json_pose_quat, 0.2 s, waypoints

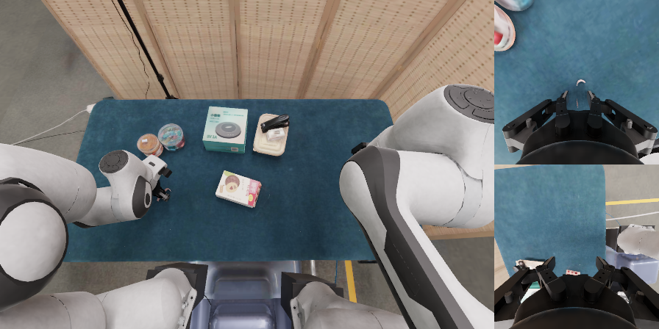R 332 -251 319, 0 0 -100, -100 2 0, 85. L 326 349 28, 0 1 -100, -46 -89 0, 40. Camera 147 7 854, 37 2 -93, 8 -100 1
{"right": {"position": [0.332, -0.251, 0.319], "rotation": [0.002, 0.701, -0.713, 0.001], "gripper": 0.085}, "left": {"position": [0.326, 0.349, 0.028], "rotation": [0.003, -0.972, 0.236, 0.002], "gripper": 0.040}}

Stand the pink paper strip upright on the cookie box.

{"left": {"position": [0.325, 0.350, 0.027], "gripper": 0.000}}
